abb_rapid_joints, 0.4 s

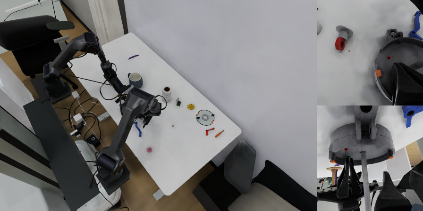R joints 20 142 -69 66 58 31, 242 -24 80, -40 68 -62, -89 -44 10, 35. L joints -18 143 -54 65 -46 -5, 303 37 44, 11 -74 -66, -99 -16 1, 1. Camera -2 -611 1095, 34 43 -84, 78 -62 0
T_ROB_R: MoveAbsJ [19.8,142.3,-68.6,66.3,58.0,31.0], vmax, fine, tool0;
T_ROB_R: g_MoveTo 34.6;
T_ROB_L: MoveAbsJ [-18.2,143.3,-54.2,64.6,-45.7,-5.3], vmax, fine, tool0;
T_ROB_L: g_MoveTo 0.7;

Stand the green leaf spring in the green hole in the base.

T_ROB_R: g_MoveTo 35.7;
T_ROB_L: MoveAbsJ [-18.2,144.8,-55.2,64.1,-45.8,-4.6], vmax, fine, tool0;
T_ROB_L: g_MoveTo 0.0;
